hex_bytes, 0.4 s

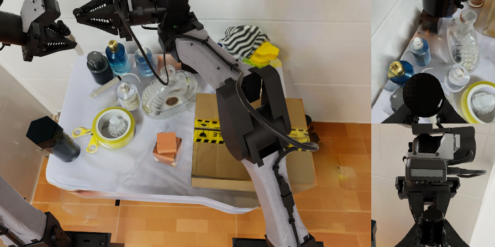R -209 379 421, -98 -7 -20, -19 -11 97, 17. L -263 444 415, 71 63 29, 33 7 -94, 17. Camera 678, -1 90 43, 100 1 0

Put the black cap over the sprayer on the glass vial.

7E97F48467F97ED7FEE18800800800800800800F87
